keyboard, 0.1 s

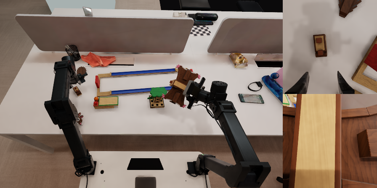R 244 665 453, -61 43 66, 43 -53 73, 31. L -398 789 557, -19 95 25, 81 1 59, 43. Camera 915, 2 85 53, 100 -2 0

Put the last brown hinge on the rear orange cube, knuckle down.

R> x31 L> a3 f7 s1
